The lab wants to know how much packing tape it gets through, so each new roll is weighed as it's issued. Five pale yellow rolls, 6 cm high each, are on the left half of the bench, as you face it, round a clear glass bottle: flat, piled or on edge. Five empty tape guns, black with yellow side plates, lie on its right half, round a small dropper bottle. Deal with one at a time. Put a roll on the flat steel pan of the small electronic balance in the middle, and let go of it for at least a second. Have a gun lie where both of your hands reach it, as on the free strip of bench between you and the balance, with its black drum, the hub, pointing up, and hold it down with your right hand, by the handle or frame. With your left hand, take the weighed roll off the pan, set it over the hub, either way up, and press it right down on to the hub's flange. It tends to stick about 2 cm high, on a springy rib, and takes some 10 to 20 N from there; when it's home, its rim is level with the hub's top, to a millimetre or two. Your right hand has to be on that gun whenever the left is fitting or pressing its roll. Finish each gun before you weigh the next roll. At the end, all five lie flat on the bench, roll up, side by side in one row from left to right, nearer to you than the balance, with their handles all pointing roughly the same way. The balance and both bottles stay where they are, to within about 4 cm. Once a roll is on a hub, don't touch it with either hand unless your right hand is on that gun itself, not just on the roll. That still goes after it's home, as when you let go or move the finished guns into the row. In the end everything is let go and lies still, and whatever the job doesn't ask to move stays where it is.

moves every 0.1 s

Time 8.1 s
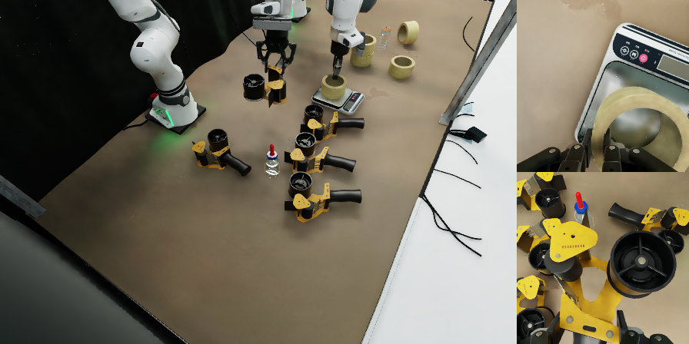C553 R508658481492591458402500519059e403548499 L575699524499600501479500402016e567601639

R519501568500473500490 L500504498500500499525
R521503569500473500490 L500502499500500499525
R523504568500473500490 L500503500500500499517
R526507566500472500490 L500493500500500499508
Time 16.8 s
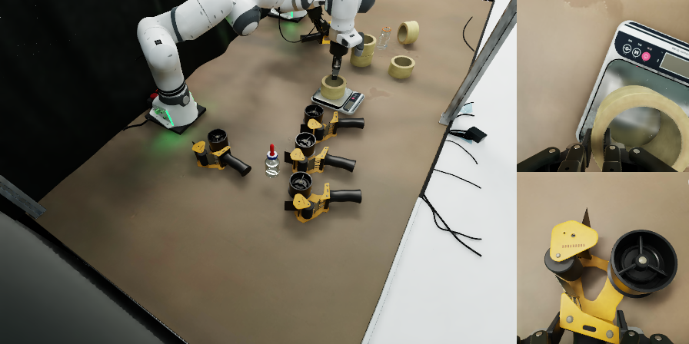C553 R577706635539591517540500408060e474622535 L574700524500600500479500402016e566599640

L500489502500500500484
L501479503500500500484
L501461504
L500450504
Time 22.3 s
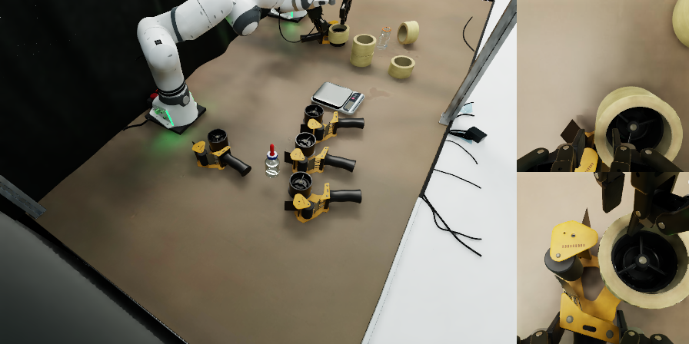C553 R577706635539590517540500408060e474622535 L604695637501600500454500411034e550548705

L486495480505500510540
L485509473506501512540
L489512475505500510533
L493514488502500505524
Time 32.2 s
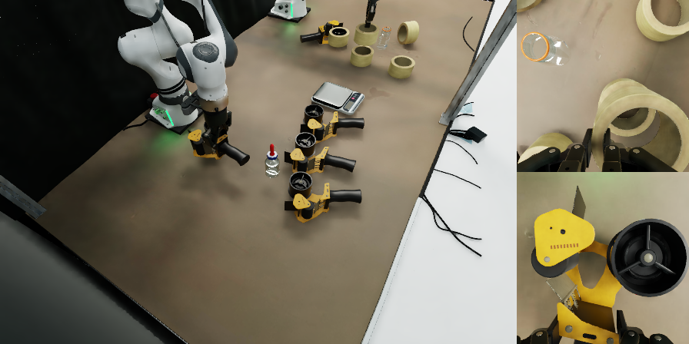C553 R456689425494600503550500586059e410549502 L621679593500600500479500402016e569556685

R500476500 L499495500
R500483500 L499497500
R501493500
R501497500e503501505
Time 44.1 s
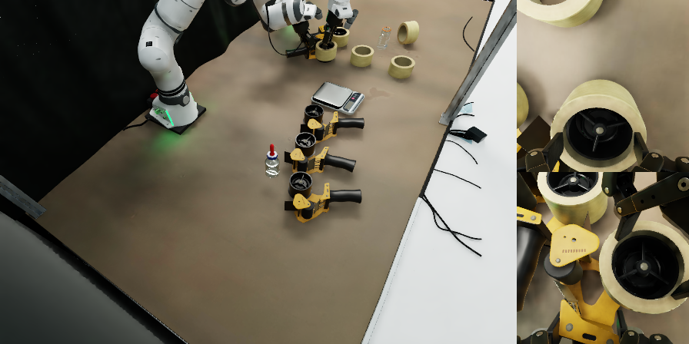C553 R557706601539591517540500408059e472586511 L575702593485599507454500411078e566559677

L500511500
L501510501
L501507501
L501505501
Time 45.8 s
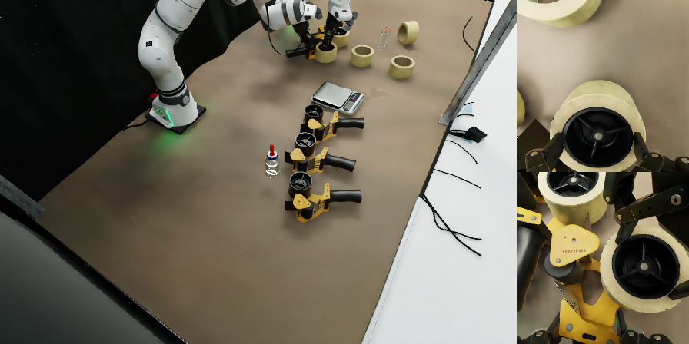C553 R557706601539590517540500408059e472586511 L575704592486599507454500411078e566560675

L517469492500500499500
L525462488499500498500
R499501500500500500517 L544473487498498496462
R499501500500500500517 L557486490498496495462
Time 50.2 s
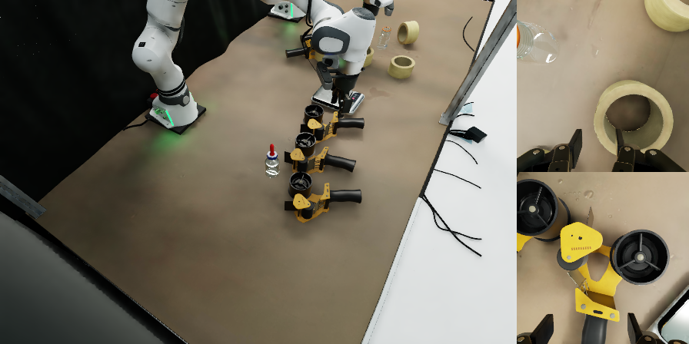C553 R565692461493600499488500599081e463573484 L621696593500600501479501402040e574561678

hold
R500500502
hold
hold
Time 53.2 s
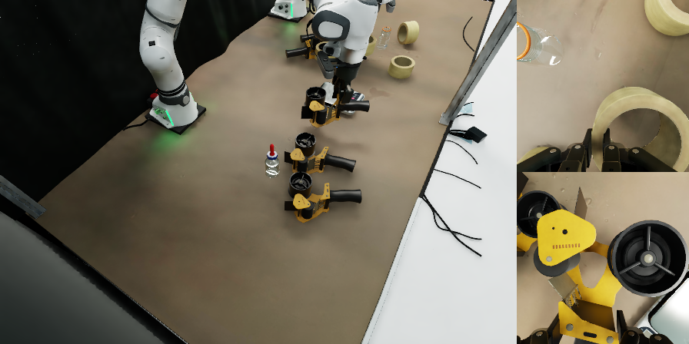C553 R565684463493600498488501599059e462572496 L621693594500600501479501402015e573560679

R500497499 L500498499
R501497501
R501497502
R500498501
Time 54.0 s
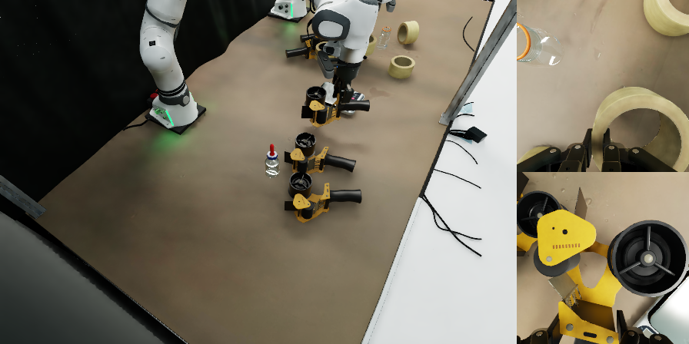C553 R565683462493600499488501599059e462571496 L621693593500600500479500402015e573560679

hold
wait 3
R492495504500494500490 L493499489
R485490508500488500490 L486498479
R469489516500477499490 L473498460
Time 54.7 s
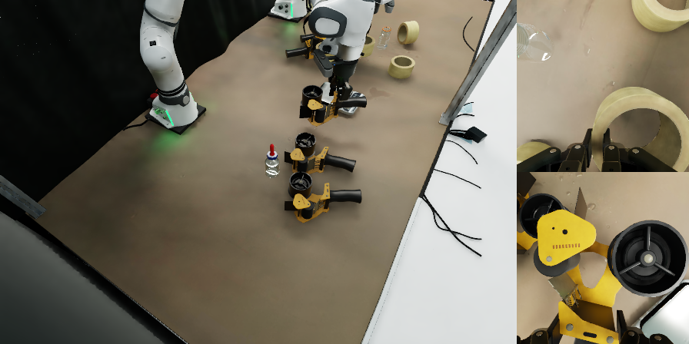C553 R561681465493600498474500597059e458568496 L617692587500600500479500402015e573561677

R459492521500469499490 L467498449
R452499524500466499490 L464498442
R454500523500465499490 L464497442
R455500523500464499490 L465497443
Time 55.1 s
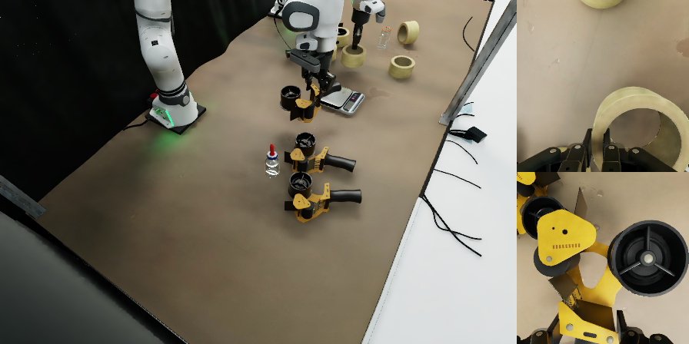C553 R542680475494600495430499571059e441557495 L601690564499600500478500402015e571568666

R454500523499464499490 L464497442
R456500525499465499490 L464497441
R458500526500465499490 L465498441
R466501528500464499490 L468500446
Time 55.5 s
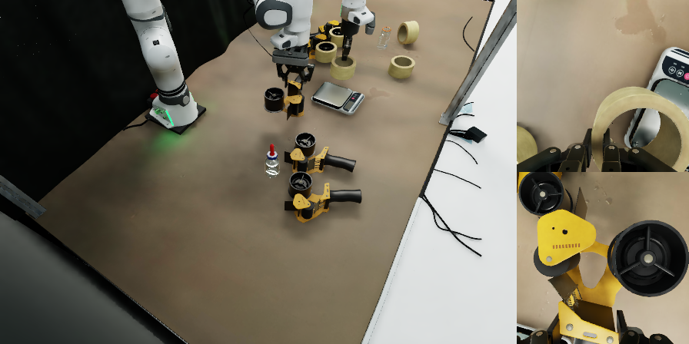C553 R524680485498600493403499524059e424550491 L585689540499600500478500402015e568580652

R472502530500464499490 L471502451
R481504535500465499490 L479511463
R487505538500465499490 L486519472
R496506541500465499490 L493523483
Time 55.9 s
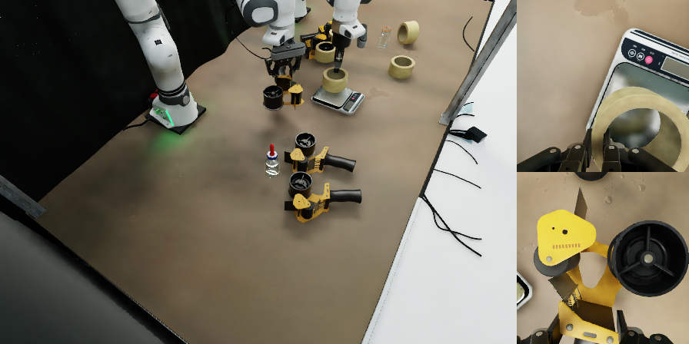C553 R517682498501600493403500477059e417549490 L576693527499600500478500402015e565593642

R500507543500465499490 L496521488
R509509546500464499490 L499513495
R513511549500464500490 L501509498
R517511550500465500490 L502505500500500499525
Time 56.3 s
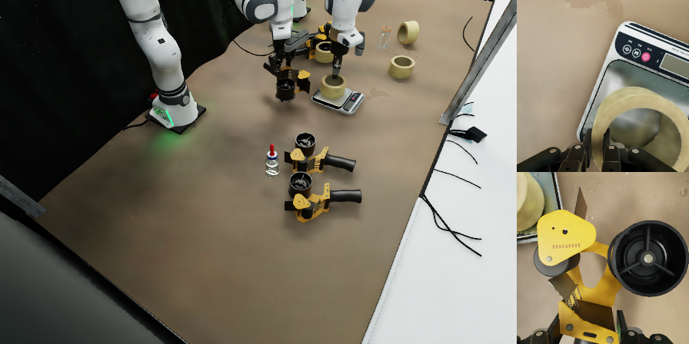C553 R519686520505600495434499425059e423550496 L575699524499600501479501402015e564599639

R517511550501465500490 L502502499500500499525
R517510550501465500490 L501502499500500499525
R517511550500465500490 L500503499500500500517
R517510551500465500490 L500494500500500500508
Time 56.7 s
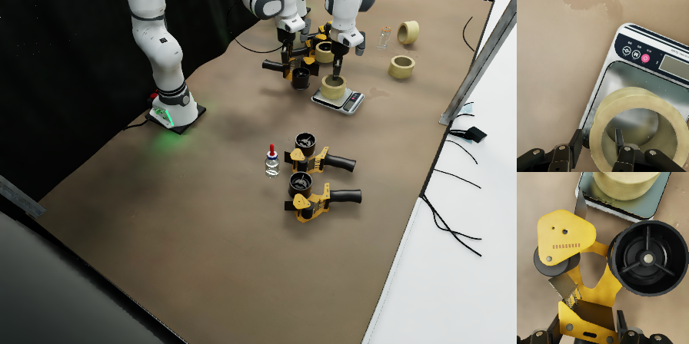C553 R525691541507600498482499402059e433554506 L575699524499600501479500402040e564599639

R516511551501465500490 L500483500
R516510548501466500490 L500477501
R516511547501467500490 L499480503
R512516535501476500490 L499493502
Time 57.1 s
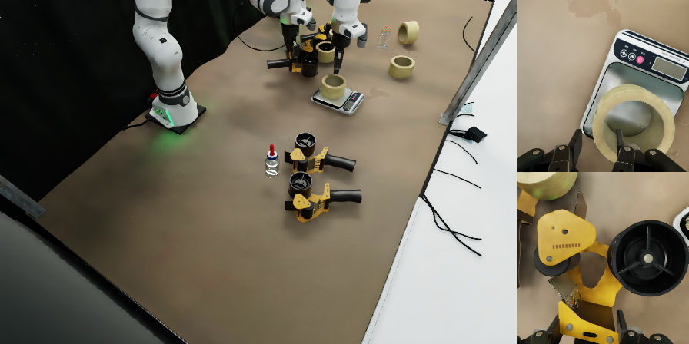C553 R531696561507600502530500405059e442560514 L575690524499600500479500402040e564596640

R508521524501485500490e523515507 L499501501
R504521509500493500490e517511502 L500503501
R503516503
R502509501
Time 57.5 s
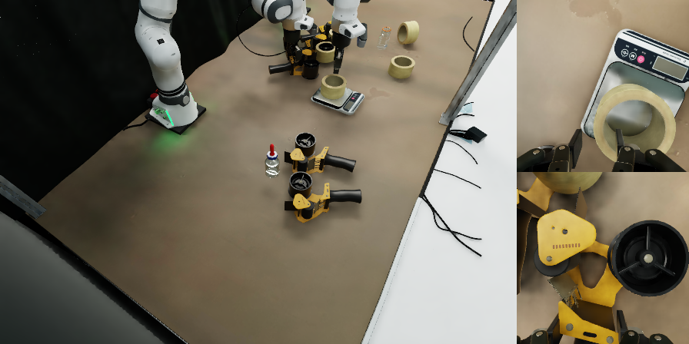C553 R532705564505600502539500408059e448565517 L575691524499600501479500402040e564596640

R501506502
R501503502
R501501502
R502501502
R502501502
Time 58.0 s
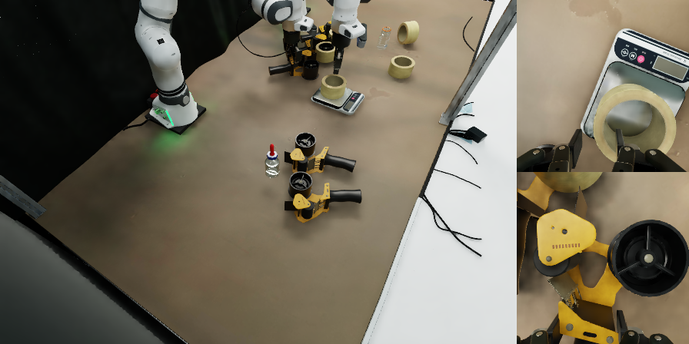C553 R532706565506600502540500408059e449566517 L575691524499600501479500402040e564596640

R502501502
R500500501
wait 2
R500501500 L499507501
L499514502
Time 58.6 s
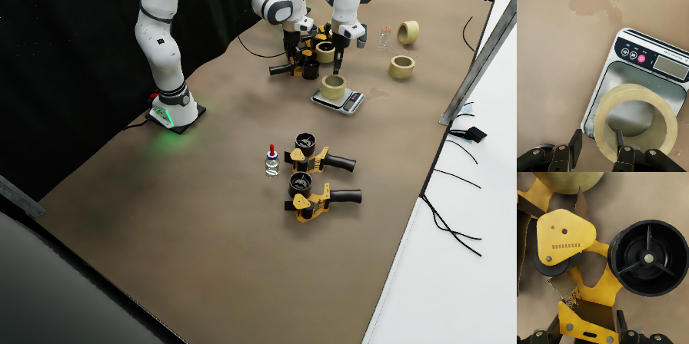C553 R532706565506600502540500408059e449566517 L575693525499600501479500402040e564596640

R500501500502500497490 L499518501
R501501500503500494490 L500516500
R500501500503500492490 L500511500
R500501500503500492490 L500510500
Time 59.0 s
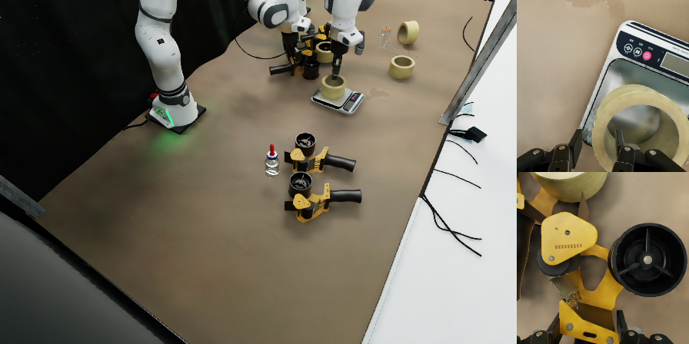C553 R533706565515599506540500408059e448565517 L574699525499600501479500402040e564598639

R500501500503500493490 L500506500500500499460
R499501500503500493490 L501502500500500499460
R499501500503500493490 L501499500500500499462
R499501500503500493490 L501498500500500499472
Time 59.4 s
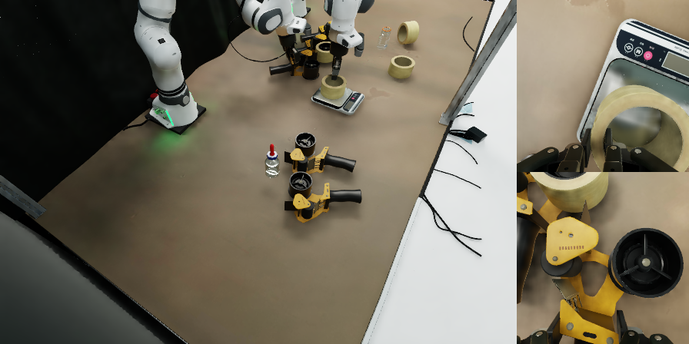C553 R534705565525596511540500408059e446564517 L574700525499600500479500402017e564598639

R499501500503500493490 L500499500500500499481
R499502500502500493490 L500499501500500499484
R499502500502501494490 L499488501500500500484
R500502500502501494490 L499477502500500500484
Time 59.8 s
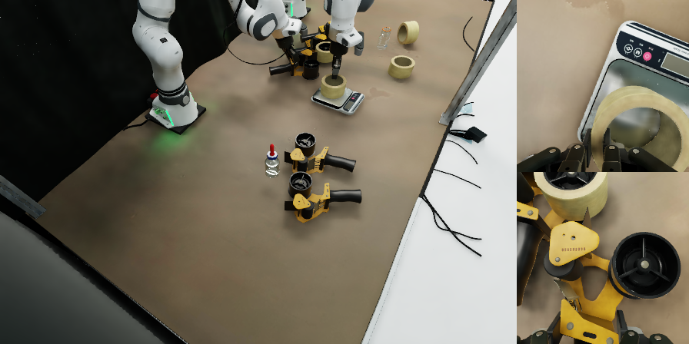C553 R534705566534593515540500408059e445564518 L574698525500600500479500402016e564596640

R502502501502500495490 L497463510500502500490
R503502501502500495490 L494459519500503500490
R501502501 L488475535500505501490
R500502500 L485491545500507501490
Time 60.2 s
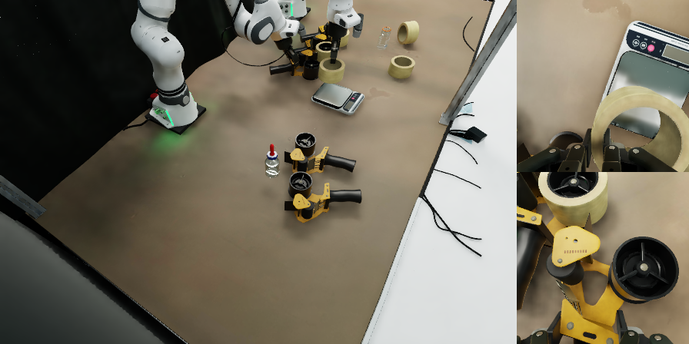C553 R535705566539590517540500408059e445564520 L572685532501600501474501403016e563584647

R500503500 L482504550499508501490
R500503500 L483501549499508500490
R500502500 L484498547499508500490
R500502500 L484499546499508500490
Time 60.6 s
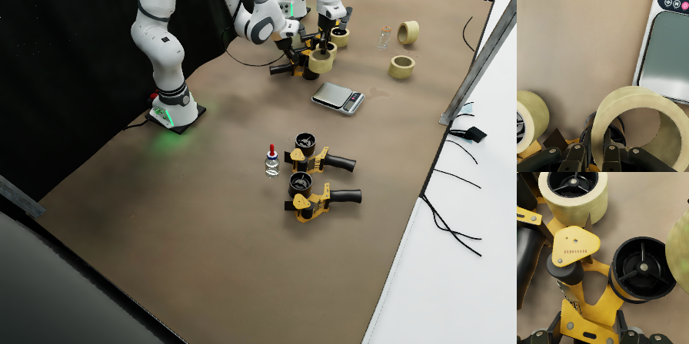C553 R535705566539590517540500408059e445565520 L564686555501600501461501408016e561567662

R500502500 L486502537499507501490
R500502500 L489503531499505501490
R500502500 L493502520499503501490
R500502500 L494502516499503500490
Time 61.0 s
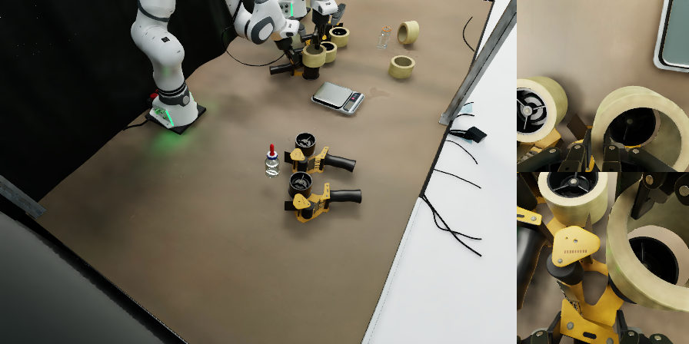C553 R535705566539590517540500408059e445565520 L560688567500600501455501411016e559561670

R500502500 L497500506
R500502500 L498499500
R500502500 L501498497
R500502500 L500498498
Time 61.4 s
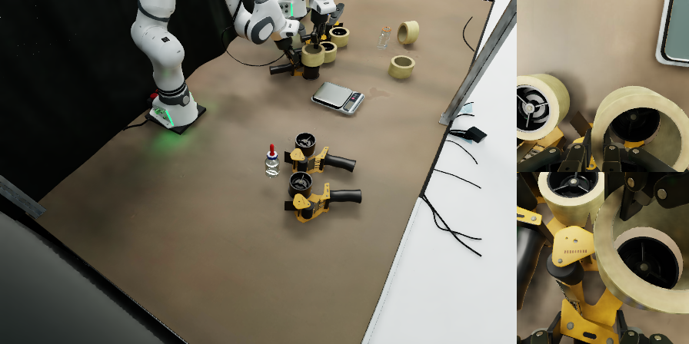C553 R535705566539590517540500408059e445565520 L559688568500600500454500411016e558560671

R500502500 L500499498
R500502500 L500499498
R500502500
R500502500
R500502500
R500502500
R500502500
R500502500
R500502500
R500502500 L500505499
R500502500 L499510498
R500502500 L499513498
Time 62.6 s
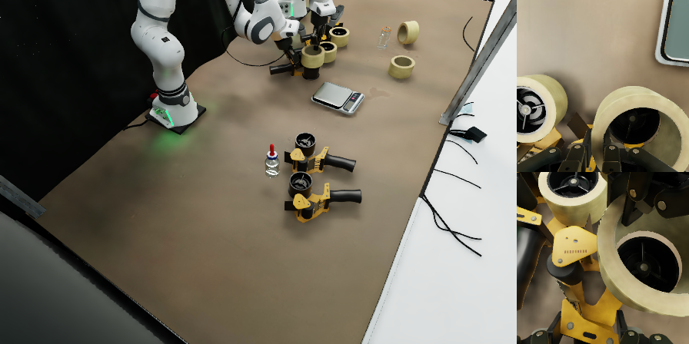C553 R535705566539590517540500408059e445565520 L559690568500600500454500411016e559561670

R500502500 L499513498
R500502500 L500513499
R500502500 L500516500
R500502500 L500517500
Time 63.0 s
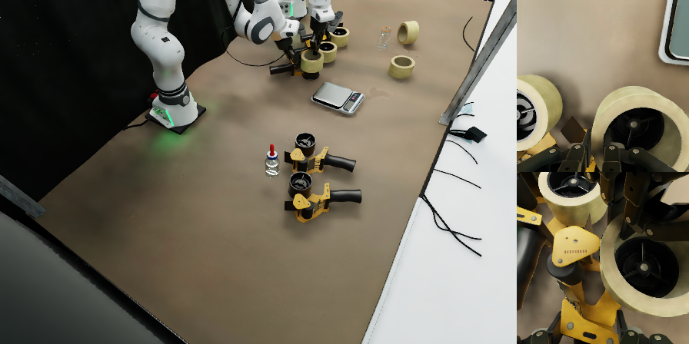C553 R535705566539590517540500408059e445565520 L559696568500600500454500411016e560563667

R500502500 L500514500
R500502500 L500506500500500500519
R500502500 L500501500500500500519
R500502500 L500500500500500500519
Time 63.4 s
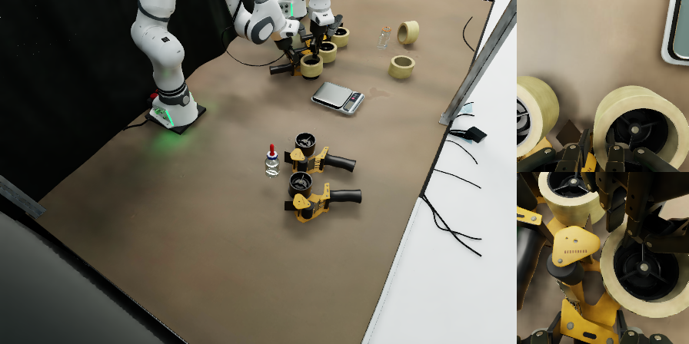C553 R535705566539590517540500408059e445565520 L559699567500600500454500411028e560564665

R500502500 L500501501500499500511
R500502500 L499491501
R500502500 L499481500
R500502500 L494483490503500505540
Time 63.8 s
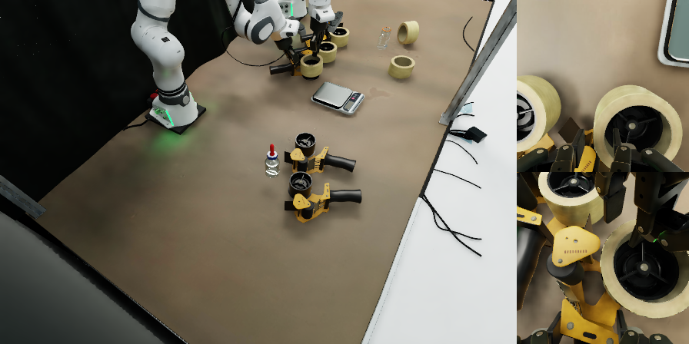C553 R535705566539590517540500408059e445565520 L558694567499600500455500411035e560564666

R500502500 L488493480505500509540
R500502500 L487508474506500511540
R500502500 L489512477505500509532
R500502500 L493511488503501505523
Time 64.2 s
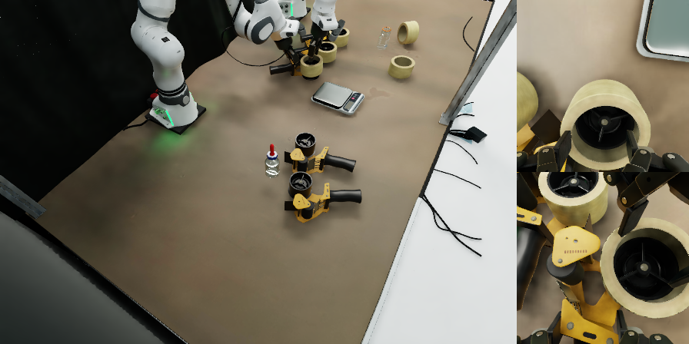C553 R535705566539590517540500408059e445565520 L554696558487599507454500411068e563571658

R500502500 L498512496501500502514
R500502500 L500514501500500500505
R500502500 L500514500
R500502500 L500512499
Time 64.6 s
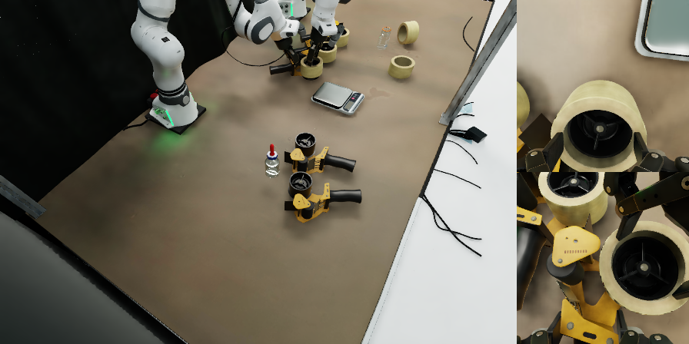C553 R535705566539590517540500408059e445565520 L553700558486599508454500411078e564573656

R500502500 L500512500
R500502499 L501511500
R500502500 L501511500
R500502500 L500507500
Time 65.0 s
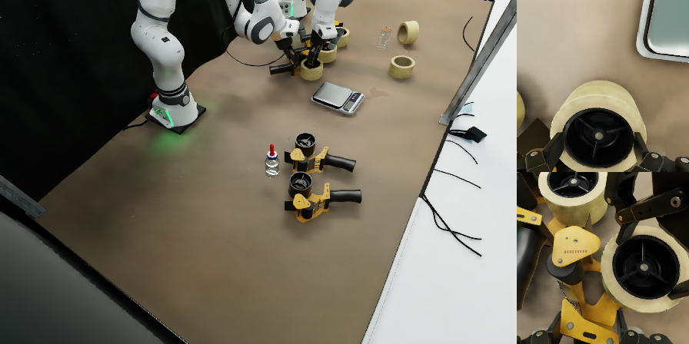C553 R535705566539590517540500408059e445565520 L554704558486599507454500411078e565575655

R500502500 L500504500
R500502499 L500502500
R500502499 L500502500
R500502500 L500502500
R500502500 L500502500
R500502499
R500502499
R500502500
R500502499
R500502499
R500502500
R500502500
R500502499 L503490500
R500502499 L506479499
R500502499 L520466497499500499500
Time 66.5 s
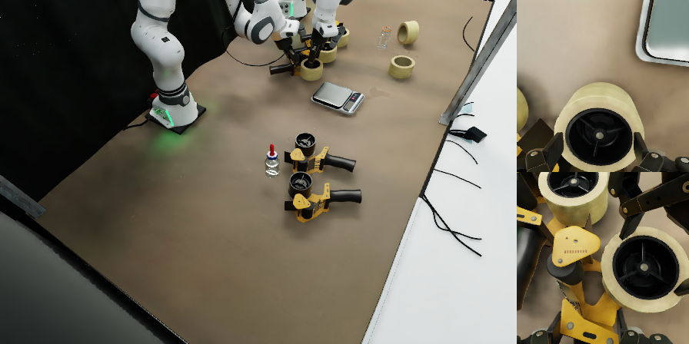C553 R535705566539590517540500408059e445564520 L556700557487599507454500411078e565574656

R500502499 L530460496499500498500
R499500499497500506490 L550472498499499497463
R498497499495500512490 L562483500499498496463
R497496498491500520490 L569496504498497497465
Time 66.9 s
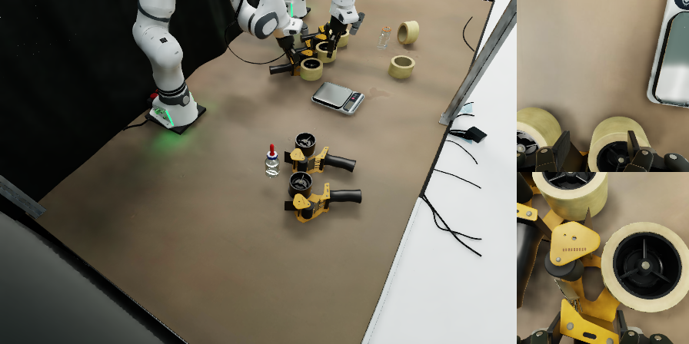C553 R534705566532594513539500408059e445564518 L574690556491599505456501410066e567571660

R497495497491499523490 L567500506498496498475
R496494497491500521490 L565503507499495498484
R497495497493500517490 L565503506499495498494
R490489486496500510490 L566502506499495498500
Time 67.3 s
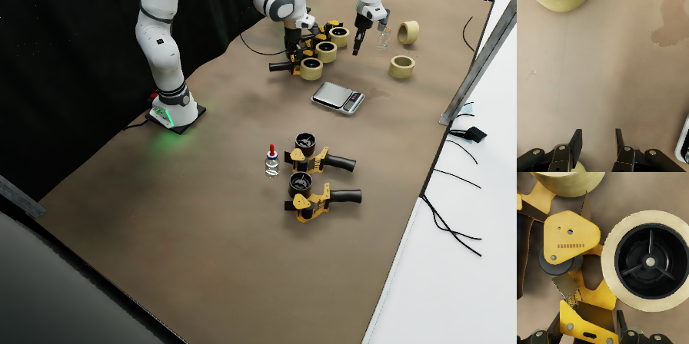C553 R532704565502600500539499408059e448565516 L606692559495600502464500407040e576573661

R485480476499499505490 L567501507499495498500
R475481457 L567502507500495499500
R468488450 L565502506500495499500
R464498446 L566502505500495499500
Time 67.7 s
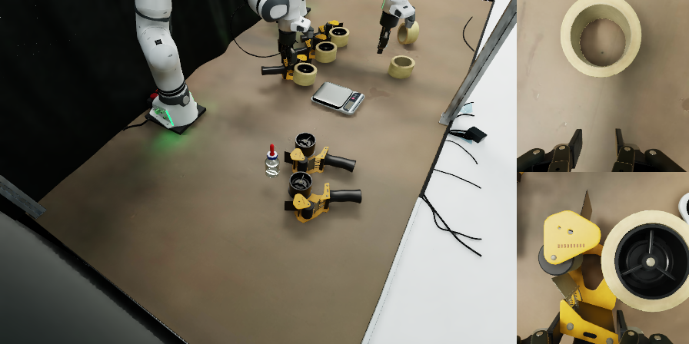C553 R522700548499600499539500408059e440558508 L635694563497600501472501404040e585580660

R467498446 L566503506499495498500
R467494447 L556504505499496499500
R466494447 L547505504500497499500
R466496447 L530503501500498500500
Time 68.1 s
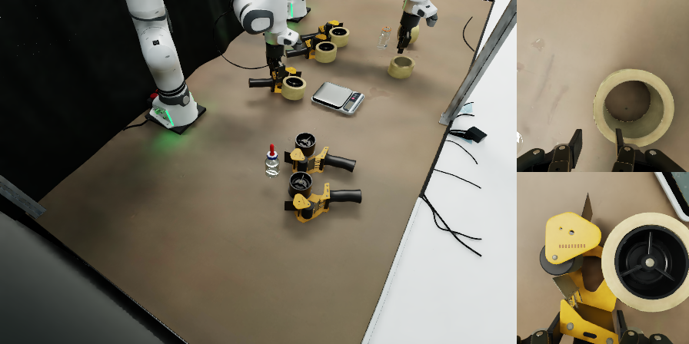C553 R508700525499600500539500408059e428552500 L658697566500600501478500402040e593588659

R467497447 L520500500500498500500
R469497448 L507498500
R469496449 L502497500
R475498459 L499497499
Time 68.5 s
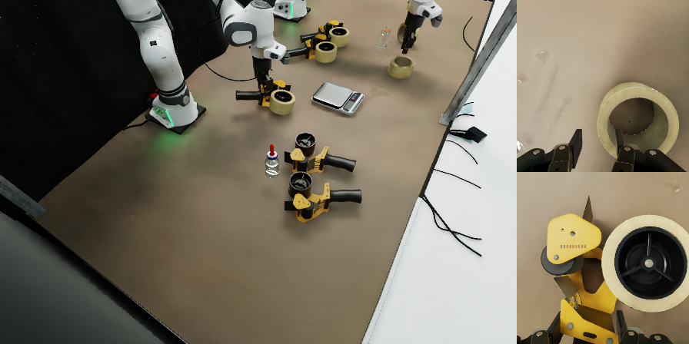C553 R495700504499600500539500408059e417549493 L661698566500600501479501402040e594591658

R480500468 L499497499
R489506481 L499496500
R492511486 L499497500
R496512492 L499497500
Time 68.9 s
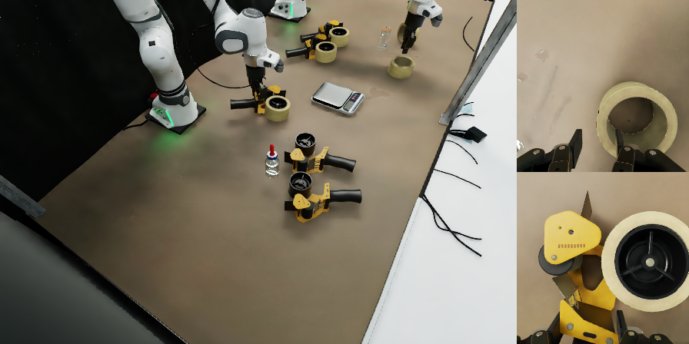C553 R489703497499600500540500408059e415549491 L661697566500600501479501402040e594591658

R500511495
R503504499500500499517
R503500499500500499517
R503498499500500499517
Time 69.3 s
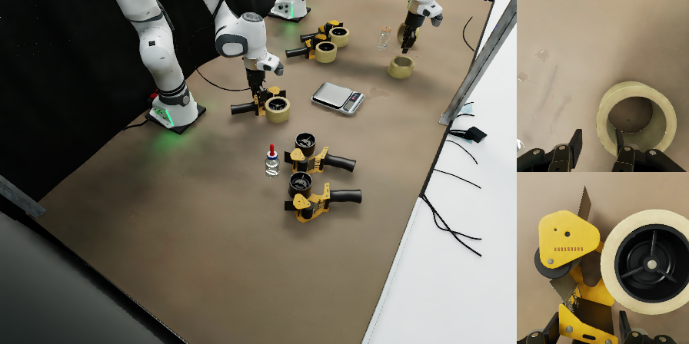C553 R490705496500600500540500408069e418549491 L661697565500600501479500402040e594591658

R500499499500500500511
R498500499
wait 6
R499500500 L501501500
R499490500
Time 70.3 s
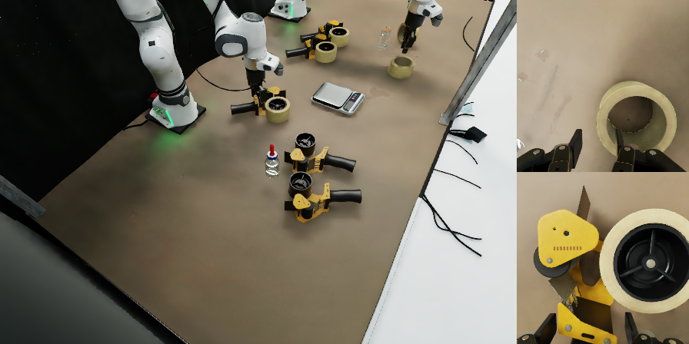C553 R490705496500600500540500408076e417549491 L661697566499600501479500402040e594591658

R500479500
R500467499
R500465499500502500500
R506476491499512502505
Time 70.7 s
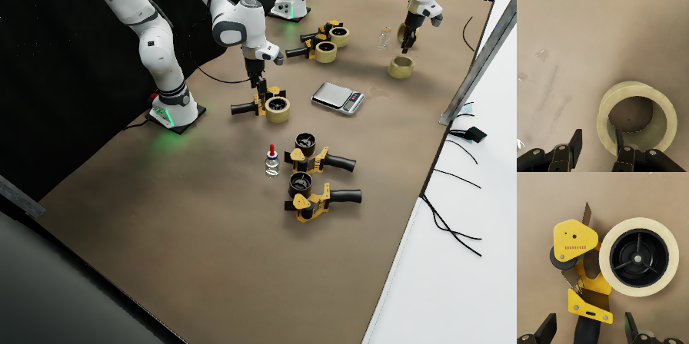C553 R490694496501600500539500408076e403548488 L661697566499600501479500402040e594591658

R511488484499520503505
R518498476499527504505
R521500475499531504500
R521499474500532505500
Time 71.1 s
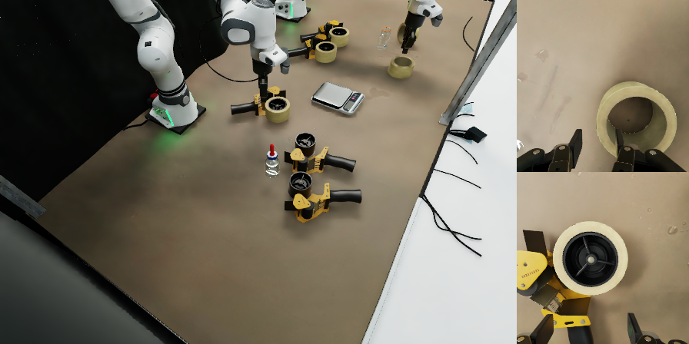C553 R497691485495600500495500400081e408548489 L661697565499600500479500402040e594591658

R522499474501533504500
R522500473501534503500
R521500473501534502500
R521500475501533502500
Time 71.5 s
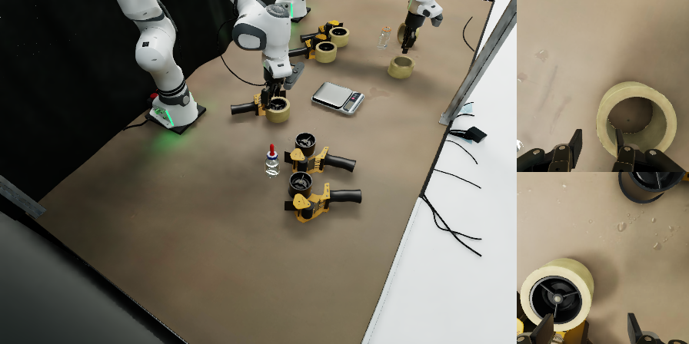C553 R504690475493600504452500412081e417549488 L661697565499600500479500402040e594591658

R522499475501533501500
R522500474500534500500
R522500473499535500500
R522500473499535500500
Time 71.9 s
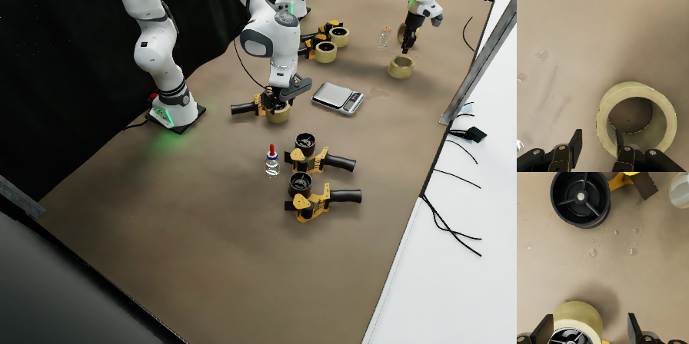C553 R514689462496600507411500454081e425551486 L661697565499600500479500402040e594591658

R523500474499535500500
R522500474498536499500
R522501473497536500500
R522500473497536500500
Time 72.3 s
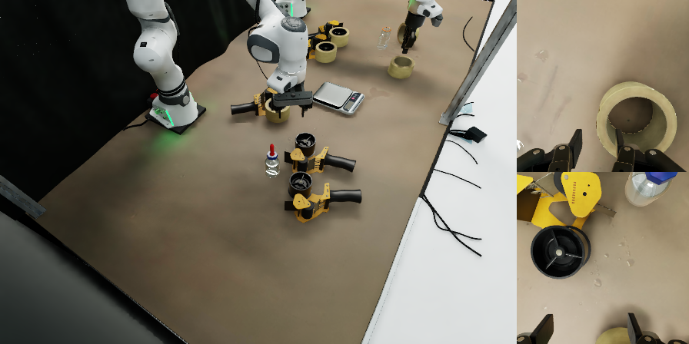C553 R523689450501600505400500507081e432553485 L661697565499600500479500402040e594591658

R523500472497537501500
R522500473497537502500
R521500474497537502500
R522500473497538503500
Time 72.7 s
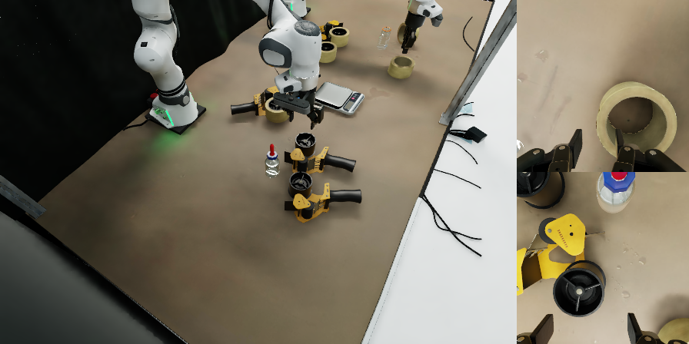C553 R531689439501600501420500560081e441557483 L661697565499600500479500402040e594591658

R522500472497538503500
R523500473498538503500e526516493
R523501473499538503500e526517492
R521504473499538503500
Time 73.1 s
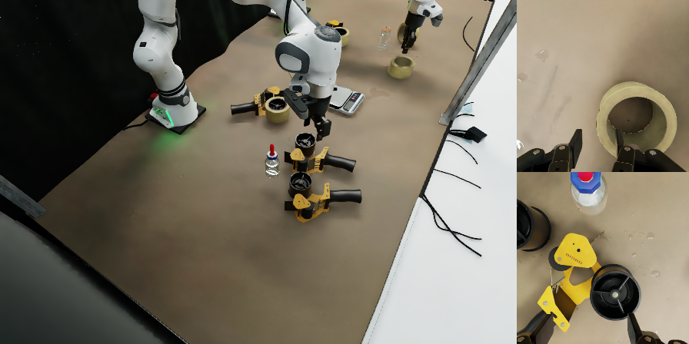C553 R539689427497600499466500594081e451563481 L661697565499600500479500402040e594591658

R522505473499538503500
R521508479500533502500
R517508481500528502500
R511506486500519501500
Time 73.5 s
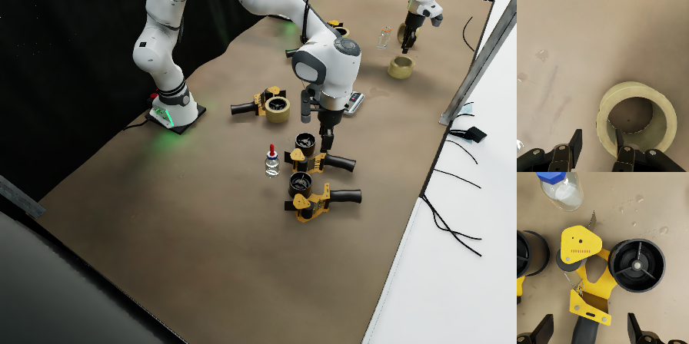C553 R546691418494600500509500600081e460571479 L661697565499600500479500402040e594591658

R509504492500511501500
R505501498501506500500
R502500500
Re503502504
